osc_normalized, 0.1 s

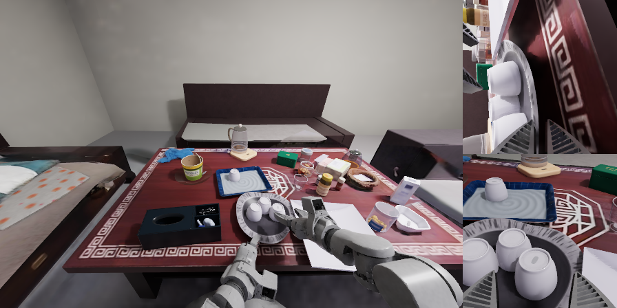R 476 -201 99, 80 17 -57, 21 -98 0, 82. L 404 -80 32, 82 -38 -42, -38 18 -91, 11. Base. Camera 37 24 624, 87 0 -50, 1 -100 1

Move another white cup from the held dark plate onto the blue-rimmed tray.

[0.062, 0.016, -0.086, -0.020, 0.029, 0.003, -0.39, 0.000, 0.000, 0.000, 0.000, 0.000, 0.000, 0.90, 0.000, 0.000, 0.000]
